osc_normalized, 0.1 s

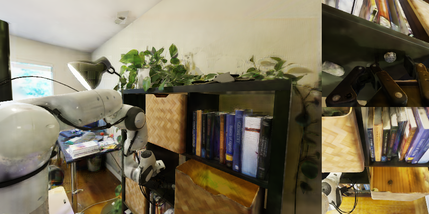R 664 186 15, 45 16 -88, -34 94 0, 49. Camera 16 -450 653, 72 69 -7, 69 -73 2

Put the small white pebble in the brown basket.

[0.000, 0.000, 0.000, 0.000, 0.000, 0.000, -0.13]
